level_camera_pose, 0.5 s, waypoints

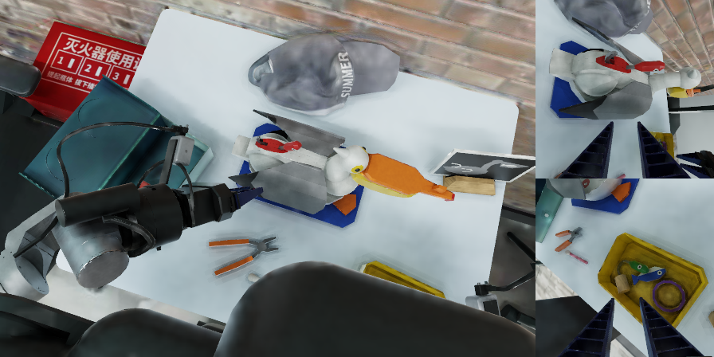R 241 787 -44, -51 73 45, 85 50 16, 33. L -27 737 178, 75 53 40, 63 -75 -21, 32. Camera 872, 0 97 26, 100 0 0
R560697239449573545585550516033 L493684294575553540563425479032

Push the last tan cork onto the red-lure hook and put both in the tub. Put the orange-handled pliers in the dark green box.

R578696237461588527592540503040 L489694289565571526576441473046
